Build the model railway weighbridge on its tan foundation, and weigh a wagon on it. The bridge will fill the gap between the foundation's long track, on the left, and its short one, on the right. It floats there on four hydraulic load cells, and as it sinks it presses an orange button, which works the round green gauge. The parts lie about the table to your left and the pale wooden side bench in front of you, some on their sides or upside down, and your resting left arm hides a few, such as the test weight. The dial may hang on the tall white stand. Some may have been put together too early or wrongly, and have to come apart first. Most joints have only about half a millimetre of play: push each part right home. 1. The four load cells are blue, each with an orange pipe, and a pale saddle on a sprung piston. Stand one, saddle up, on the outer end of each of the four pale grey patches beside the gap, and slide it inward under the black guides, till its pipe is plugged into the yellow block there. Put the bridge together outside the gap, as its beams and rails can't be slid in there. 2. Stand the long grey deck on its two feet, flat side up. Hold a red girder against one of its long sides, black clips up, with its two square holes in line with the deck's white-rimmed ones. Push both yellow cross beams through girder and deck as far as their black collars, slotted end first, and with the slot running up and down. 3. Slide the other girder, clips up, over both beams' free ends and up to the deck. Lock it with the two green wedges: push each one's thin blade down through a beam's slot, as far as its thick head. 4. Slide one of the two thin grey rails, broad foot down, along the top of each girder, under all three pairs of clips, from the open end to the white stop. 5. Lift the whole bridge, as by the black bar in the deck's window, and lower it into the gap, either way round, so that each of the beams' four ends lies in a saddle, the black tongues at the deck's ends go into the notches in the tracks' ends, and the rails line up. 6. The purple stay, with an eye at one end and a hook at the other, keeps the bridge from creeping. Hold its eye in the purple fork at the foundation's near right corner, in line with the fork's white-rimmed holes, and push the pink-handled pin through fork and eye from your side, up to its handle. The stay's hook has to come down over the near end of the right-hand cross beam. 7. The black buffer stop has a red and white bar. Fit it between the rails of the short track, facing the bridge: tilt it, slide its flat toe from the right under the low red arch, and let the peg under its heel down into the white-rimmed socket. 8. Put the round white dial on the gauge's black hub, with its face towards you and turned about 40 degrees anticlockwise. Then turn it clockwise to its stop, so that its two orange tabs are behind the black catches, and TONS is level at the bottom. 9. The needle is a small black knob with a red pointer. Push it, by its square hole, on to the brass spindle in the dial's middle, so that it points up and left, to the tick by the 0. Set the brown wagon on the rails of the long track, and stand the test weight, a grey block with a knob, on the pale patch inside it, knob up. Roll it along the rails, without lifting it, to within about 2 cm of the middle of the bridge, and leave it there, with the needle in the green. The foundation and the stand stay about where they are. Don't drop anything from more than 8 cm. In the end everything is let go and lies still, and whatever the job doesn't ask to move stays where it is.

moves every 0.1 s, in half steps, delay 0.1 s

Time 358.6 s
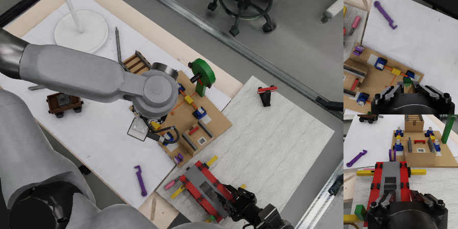C568 R531745286451562561576497564030e550708155 L482716331487597522410479537015e404619332

L533500456481510509490
L530500462483508507490
L531502458481508507490e571448512
L536504447477510508490e585438512
L524500463485510509490
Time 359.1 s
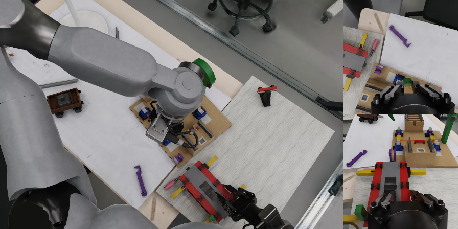C568 R531745286451562561576497564030e550708155 L491717317481598503414482548015e422607338

L524504459485510507490
L529506444479514508490
L527504455483512507490e575464499
L527502455483510507490e576460493
L524498451479514510490
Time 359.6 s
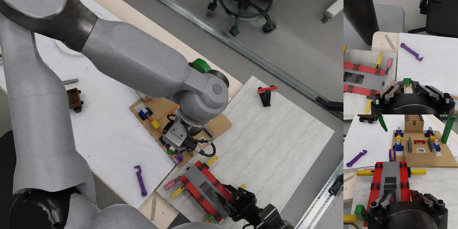C568 R531745286451562561576497564030e550708155 L497717304475596489421486560015e440600340

L520500460483510507490
L521498456483510505490
L522492441477516506490e566492495
L519494456483512505490e558490492
L515520469489510506490
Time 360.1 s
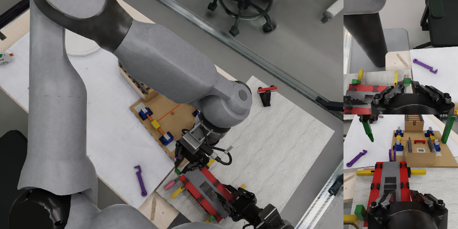C568 R531745286451562561576497564030e550708155 L502716289467591474430495571015e455598339

L516538463487510506490
L511532468489508506490
L508532488494504503490
L506536501e508538511
L503534504e502538512
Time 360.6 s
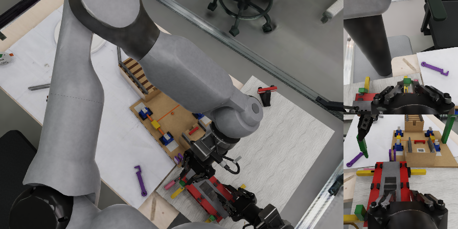C568 R531745286451562561576497564030e550708155 L504723283461587469435498576015e466604340

L502528502
L505522503
L502518502
L502516502
L501514504
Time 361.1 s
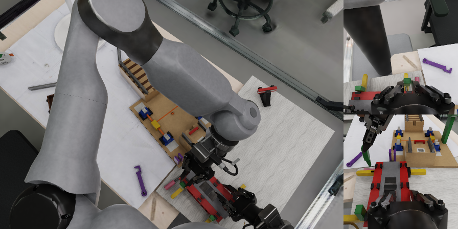C568 R531745286451562561576497564030e550708155 L505729283461587468435499576015e467610342

L501514504e495520507
L501514504e495522507
L502512502
L503506504
L502502502
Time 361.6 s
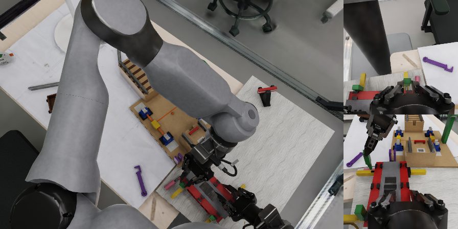C568 R531745286451562561576497564030e550708155 L505732283461586468435498576015e467614343

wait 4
L503504504
L503508504502500498490
L502508502
L500506500
L500508500
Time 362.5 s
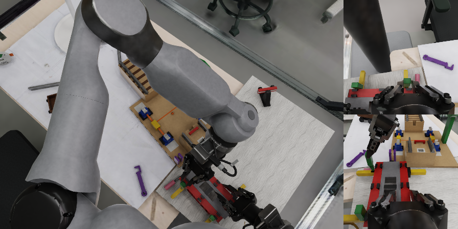C568 R531745286451562561576497564030e550708155 L505733284462587469435498576015e467615343

L500510500
L500510500e495516505
L500510500e493516505
L500506500
hold
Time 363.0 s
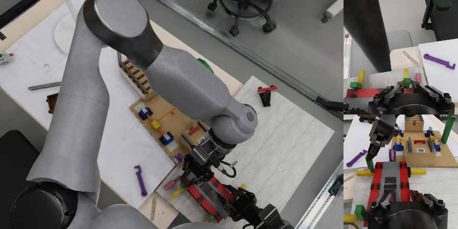C568 R531745286451562561576497564030e550708155 L505736284462587469435499576015e467618344

hold
hold
L500502502502500498490
L500504502
L498508498
L500514500
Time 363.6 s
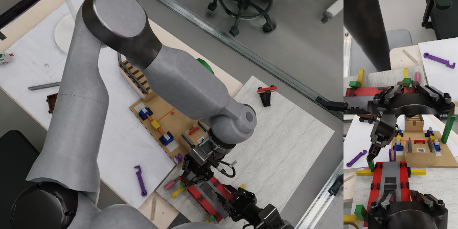C568 R531745286451562561576497564030e550708155 L505736284463588470435499576015e466618344

L500510500
L500508500
L500512500
L500512500
L498510500
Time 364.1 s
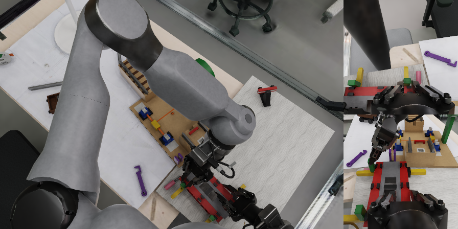C568 R531745286451562561576497564030e550708155 L506739284463588469435499576015e467620344

L500512500
L498512500
L498506500e494512503
L498504500e494510503
L498504500
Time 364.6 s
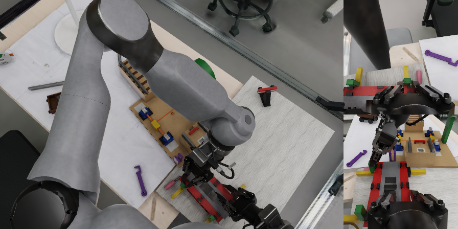C568 R531745286451562561576497564030e550708155 L506740284463588469435499576015e467622344

L498504500
L498504500
L498504500
L498504500
L498504500
L498504500
L498504500
L498504500
L498504500
L498504500
L498504500502498500514
L498504500502498500510
L498504500500500500507
hold
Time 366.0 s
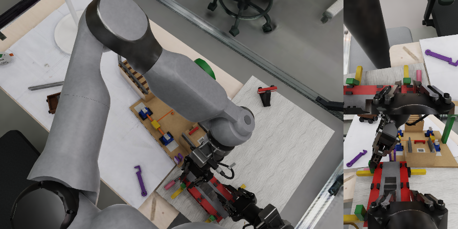C568 R531745286451562561576497564030e550708155 L506740284463588470434498575024e466622344

hold
hold
L506470511
L514442522
L496422533
L471416533
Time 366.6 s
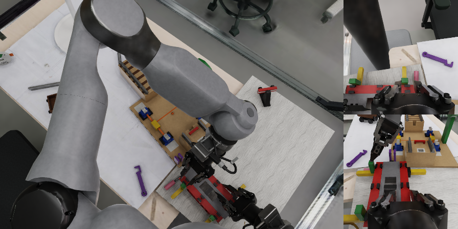C568 R531745286451562561576497564030e550708155 L506733287462587469435498576024e465618344

L477448520e462452492
L493484505e495476495
L496498499
hold
hold
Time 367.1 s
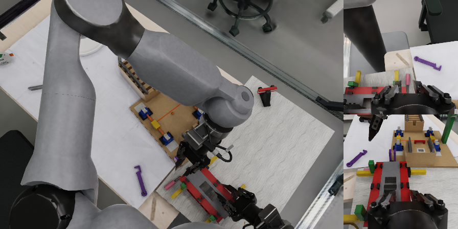C568 R531745286451562561576497564030e550708155 L502725291463588470434498575024e457609343

L498498502e502498500
L496500513502496502500e496494499
L491500530505488505500e489488498
L486500547505480507500e481480495
L481498566507476507500e472474493
L475496579509470507500e464468492
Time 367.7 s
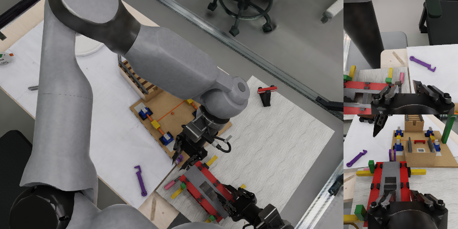C568 R531745286451562561576497564030e550708155 L500725297463587468428494569024e455606342

L468494589512464508500e458464489
L460492600514460508500e453464486
L454488609514454508500e446462483
L445482615513448506500e442460479
L435480621515446506500e437462474
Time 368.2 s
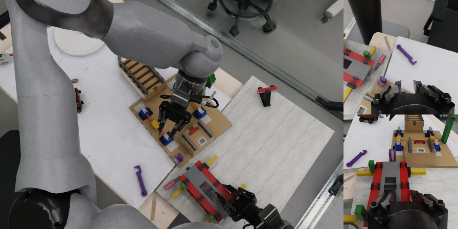C568 R531745286451562561576497564030e550708155 L491723321469588464409483539024e443598339

L425476622515442504500e432466473
L413474620514440502500e428468470
L403472620514438500500e425474466
L394472613512436498500e423480464
L384474607511434496500e423488462
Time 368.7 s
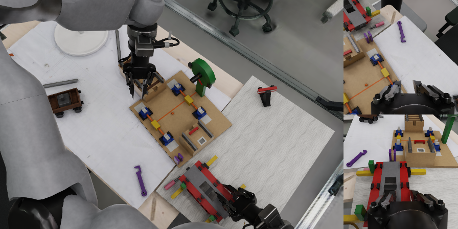C568 R531745286451562561576497564030e550708155 L470716351487592462403481486024e426590331

L374478596511434494500e420494461
L368484585511434492500e422500459
L362490574511436492500e424508460
L358498561509438490500e427516462
L358506549507438491500e431524465
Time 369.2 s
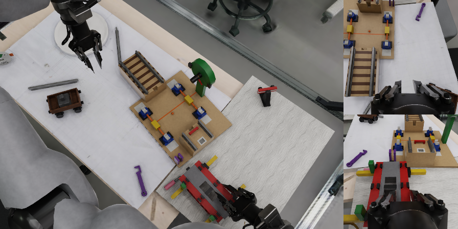C568 R531745286451562561576497564030e550708155 L439712373515594470426490433024e406590322

L358516536505442491500e435532466
L364526525505446491500e440538470
L371534516503448491500e445542473
L379540506503452491500e452544478
L386548499501456494500e458546481
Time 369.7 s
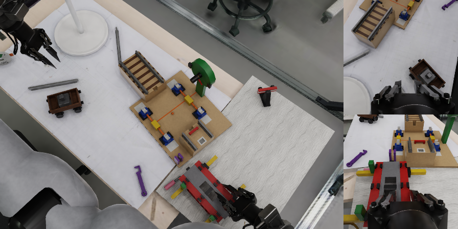C568 R531745286451562561576497564030e550708155 L405718381535593486467498406024e391599314

L398552495501460496500e463548486
L410554493499464496500e470548489
L419552491499468496500e476550492
L429552490500472498500e481548495
L440548492500476500500e486544498
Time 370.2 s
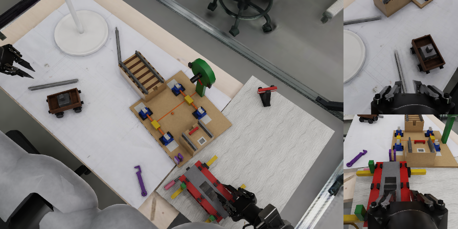C568 R531745286451562561576497564030e550708155 L381731380542591499499499400024e383611311

L448546493498480500500e490542502
L457542495498484500500e495540505
L463538496498486500500e497536505
L471530499500490500500e499530504
L478524500500492502500e499522504
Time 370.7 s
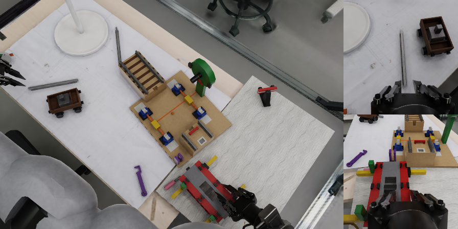C568 R531745286451562561576497564030e550708155 L370742378542591505515498401024e381620312

L482520501500494502500e501518504
L488514502e501514504
L494508501e500510502
Le500502500
hold
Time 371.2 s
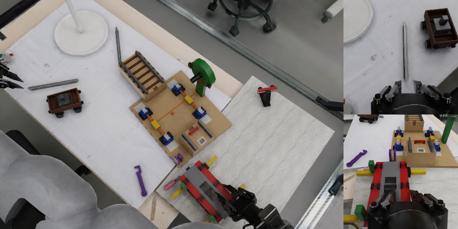C568 R531745286451562561576497564030e550708155 L367745379541591506518499402024e381624312

hold
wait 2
L509516503
L513526504
L514524502
L509518503
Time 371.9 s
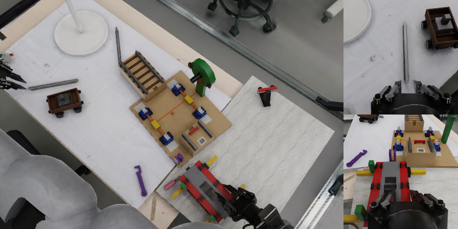C568 R531745286451562561576497564030e550708155 L369749379541591506518499402024e381626313

L507516503
L508518501
L502512502
L500510500
L502510500
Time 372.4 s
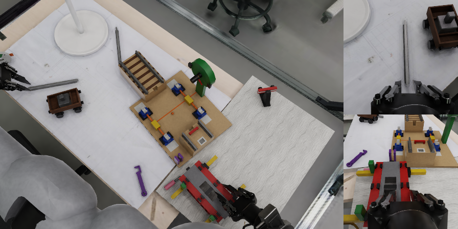C568 R531745286451562561576497564030e550708155 L371752380541591506518499402024e382628314

L502512500
L504512499
L502510500
L498504498
hold
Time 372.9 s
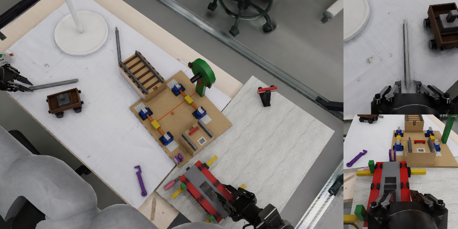C568 R531745286451562561576497564030e550708155 L372754380542591506518499402024e382629314

L498502498500498500476
L498502498500498500476
L498502498498500502486
hold
hold
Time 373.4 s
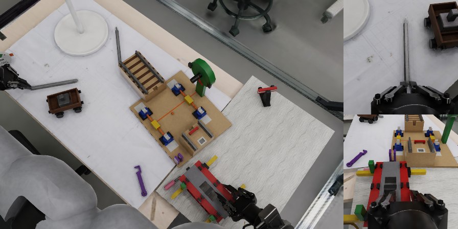C568 R531745286451562561576497564030e550708155 L371754380541591506518499402006e382629314

hold
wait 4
L502474500
L502448500
L512424500
L523420494
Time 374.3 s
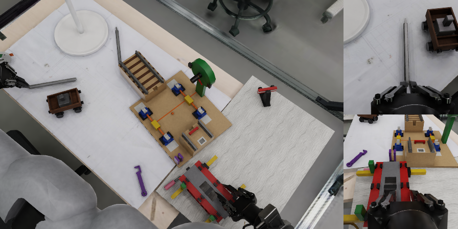C568 R531745286451562561576497564030e550708155 L371748379540592505519498402006e381623312

L545418488
L556418482
L561416477
L561418475
L559418478
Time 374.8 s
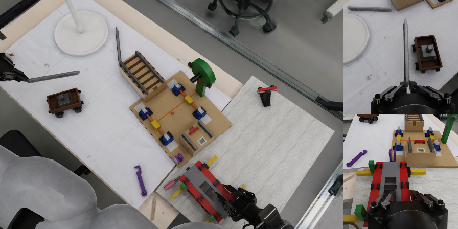C568 R531745286451562561576497564030e550708155 L381728374540592506519498402006e378604301

L559418478
L536450488
L513484496
hold
hold
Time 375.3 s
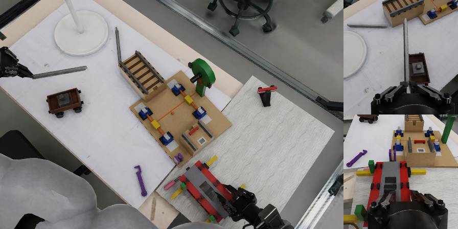C568 R531745286451562561576497564030e550708155 L390716370541591506519498402006e380593293

hold
L506500501e500500502
L524506498498506500496e503502508
L548516496496516501496e507504519
L576526491494522501496e511506531
L596534482490528502496e517508538
